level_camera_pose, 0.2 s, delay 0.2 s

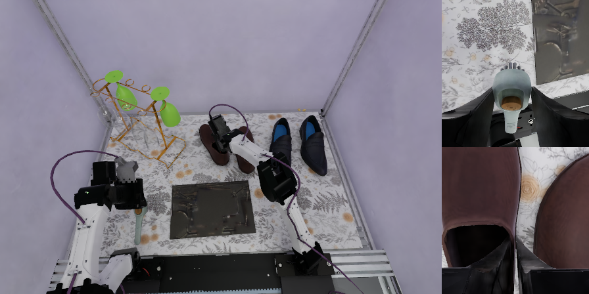R 16 919 636, -6 77 63, 93 -19 32, 5. L -299 815 315, 22 87 44, 98 -21 -6, 43. Camera 973, 0 83 56, 100 0 0
R504730409494577563593481532005 L425704329522587544598479494043

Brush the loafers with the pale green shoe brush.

R503721406493577564593482533000 L425704329522587544598479494000
